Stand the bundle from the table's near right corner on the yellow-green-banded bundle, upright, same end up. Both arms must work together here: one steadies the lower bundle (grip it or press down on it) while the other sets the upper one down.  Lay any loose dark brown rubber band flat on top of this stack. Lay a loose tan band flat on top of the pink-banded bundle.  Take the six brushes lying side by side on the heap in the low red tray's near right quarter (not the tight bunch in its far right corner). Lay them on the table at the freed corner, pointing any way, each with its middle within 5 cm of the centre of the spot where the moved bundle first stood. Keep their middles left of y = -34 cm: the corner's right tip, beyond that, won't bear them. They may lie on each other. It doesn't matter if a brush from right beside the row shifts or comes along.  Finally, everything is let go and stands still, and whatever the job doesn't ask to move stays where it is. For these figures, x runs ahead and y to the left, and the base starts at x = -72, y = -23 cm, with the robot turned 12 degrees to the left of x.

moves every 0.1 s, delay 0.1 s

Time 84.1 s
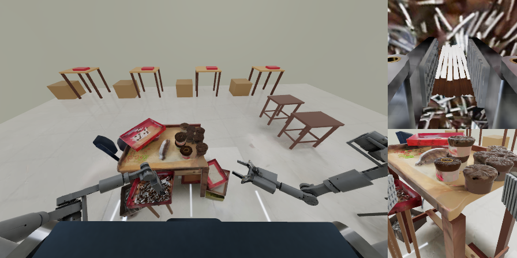C540 R557645338419514557558500582078e663573301 L442720327515599494545488411023e375622286 E500541

hold
hold
L500492500
L501484501
L501482502
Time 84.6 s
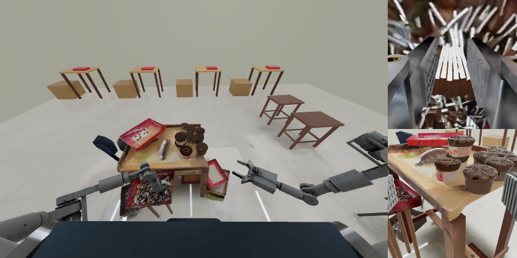C540 R557645338419514557558500582078e663573301 L441718326514599493545487412023e375622286 E500541

L501482502
L501482502
L501481502
L501489502
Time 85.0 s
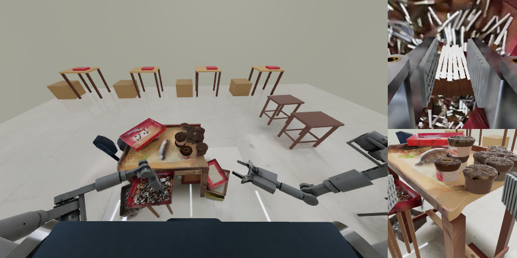C540 R557645338419514557558500582078e663573301 L441711326514599492545487412023e373621287 E500541

L501498502
hold
hold
hold
